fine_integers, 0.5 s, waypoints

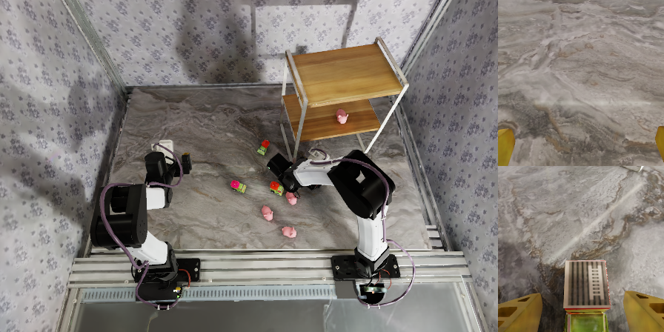R 340 -194 22, 58 -59 -56, -71 -70 1, 57. L 381 325 61, 87 4 -49, 4 -100 -2, 93. Camera -149 33 951, 48 1 -88, -1 -100 -2
33960,-19369,2157,23004,-9563,12108,5707,38073,32472,6063,-26802,-413,-15739,9300

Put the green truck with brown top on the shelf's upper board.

34028,-19499,1744,23159,-9650,12008,5762,38088,32469,6084,-26797,-410,-15749,9300
